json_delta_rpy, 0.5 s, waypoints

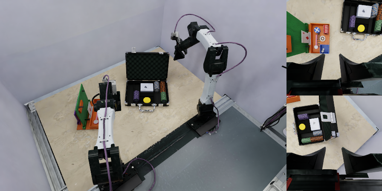R 396 -394 218, 52 53 -67, 72 -69 1, 60. L 290 152 190, 59 -35 -73, -51 -86 0, 51. Camera -248 336 980, 50 -36 -78, -58 -82 1

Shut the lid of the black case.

{"right": {"position": {"x": -1.6, "y": 5.3, "z": 2.1}, "rotation": {"roll": 4.3, "pitch": -1.0, "yaw": 0.9}, "grip": 0.71}, "left": {"rotation": {"roll": 0.1, "pitch": 0.0, "yaw": 0.0}}}
